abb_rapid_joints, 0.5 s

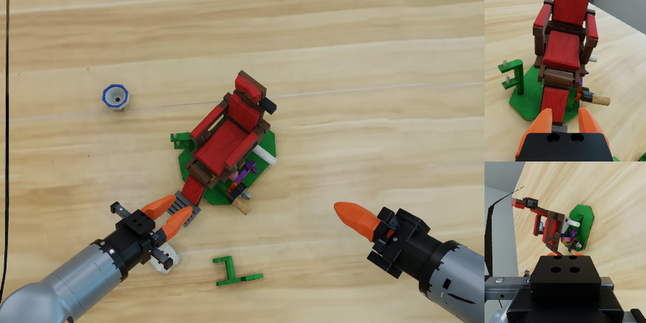R joints 62 72 -41 7 -18 87, 226 -138 222, 61 52 -59, -25 -59 -77, 25. L joints -51 102 -14 -61 4 -14, 274 90 120, 60 -66 -45, -65 -73 19, 26. Camera 138 1 756, 30 -2 -95, -8 -100 0
T_ROB_R: MoveAbsJ [62.3,72.1,-40.7,7.0,-17.7,86.6], vmax, fine, tool0;
T_ROB_R: g_MoveTo 25.3;
T_ROB_L: MoveAbsJ [-51.1,102.2,-14.4,-61.0,4.3,-13.8], vmax, fine, tool0;
T_ROB_L: g_MoveTo 26.2;

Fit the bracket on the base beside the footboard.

T_ROB_R: MoveAbsJ [61.3,73.0,-40.0,5.5,-14.8,79.1], vmax, fine, tool0;
T_ROB_R: g_MoveTo 24.5;
T_ROB_L: MoveAbsJ [-54.3,91.4,-18.7,-44.5,5.9,-22.1], vmax, fine, tool0;
T_ROB_L: g_MoveTo 25.4;
